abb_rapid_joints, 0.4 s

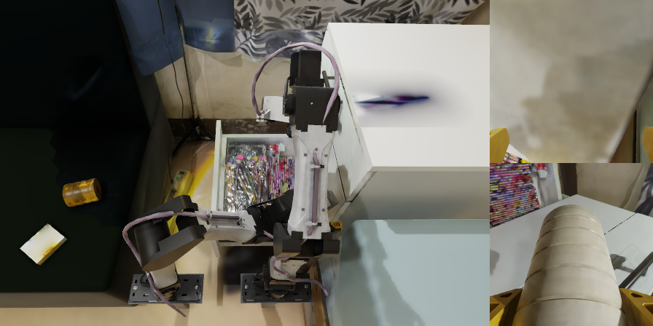R joints -2 90 126 -87 13 -87, 331 -209 648, 61 -24 -76, 76 -8 64, 62. L joints -68 98 51 30 2 0, 182 -303 429, 33 -90 -29, -94 -34 1, 94. Camera -149 -45 1164, 55 -3 -84, -1 -100 2
T_ROB_R: MoveAbsJ [-2.0,90.0,125.8,-86.9,12.8,-86.7], vmax, fine, tool0;
T_ROB_R: g_MoveTo 61.6;
T_ROB_L: MoveAbsJ [-68.0,98.0,50.9,30.1,2.4,-0.1], vmax, fine, tool0;
T_ROB_L: g_MoveTo 94.0;

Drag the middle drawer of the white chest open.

T_ROB_R: g_MoveTo 57.6;
T_ROB_L: MoveAbsJ [-67.1,99.1,53.9,30.0,2.4,0.2], vmax, fine, tool0;
